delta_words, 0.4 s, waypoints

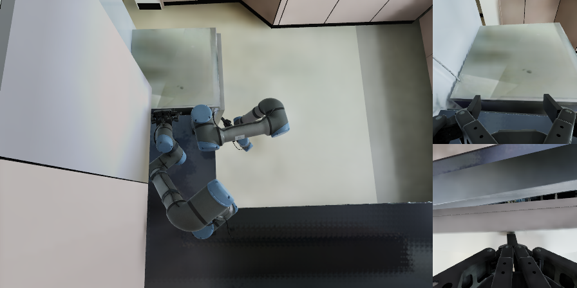R 46 1904 581, -64 9 76, 8 -98 18, 0. L -285 1342 458, -15 62 77, 99 9 12, 87. Camera 2418, 0 98 20, 100 0 0

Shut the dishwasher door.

R left 13 up 2 near 2 tipnear 1 ccw 1 tipleft 2 L right 0 tipaway 0 open 1
